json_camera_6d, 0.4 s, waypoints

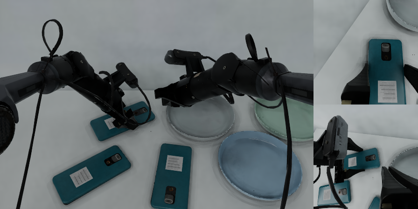R 27 -11 653, -50 20 84, 86 -1 51, 6. L -79 27 705, 44 46 77, 48 60 -64, 75. Camera 524, 0 -72 -69
{"right": {"position": [0.027, -0.011, 0.653], "rotation": [-0.110, -0.980, 0.167, 0.858, -0.009, 0.514], "gripper": 0.006}, "left": {"position": [-0.079, 0.027, 0.705], "rotation": [0.754, -0.656, -0.039, 0.485, 0.595, -0.641], "gripper": 0.075}}

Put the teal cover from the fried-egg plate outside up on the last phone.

{"right": {"position": [0.027, -0.011, 0.653], "rotation": [-0.110, -0.980, 0.167, 0.858, -0.008, 0.514], "gripper": 0.006}, "left": {"position": [-0.079, 0.029, 0.706], "rotation": [0.755, -0.654, -0.039, 0.483, 0.596, -0.641], "gripper": 0.090}}
